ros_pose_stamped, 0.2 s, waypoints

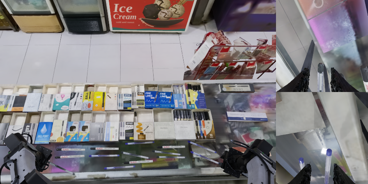R 167 -345 37, 21 12 -97, -89 42 -14, 29. L 194 441 38, 8 10 -99, 91 -40 3, 28. Camera 40 48 934, 48 -3 -88, -4 -100 1
right_pose: {position: {x: 0.1670, y: -0.3445, z: 0.0374}, orientation: {x: -0.537, y: 0.835, z: -0.006, w: 0.122}}
right_gripper: {position: 0.0292}
left_pose: {position: {x: 0.1937, y: 0.4414, z: 0.0384}, orientation: {x: -0.836, y: -0.545, z: -0.060, w: 0.021}}
left_gripper: {position: 0.0281}

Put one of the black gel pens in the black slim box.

right_pose: {position: {x: 0.1629, y: -0.3393, z: 0.0363}, orientation: {x: -0.531, y: 0.838, z: 0.007, w: 0.125}}
right_gripper: {position: 0.0282}
left_pose: {position: {x: 0.1936, y: 0.4414, z: 0.0384}, orientation: {x: -0.836, y: -0.545, z: -0.059, w: 0.021}}
left_gripper: {position: 0.0275}
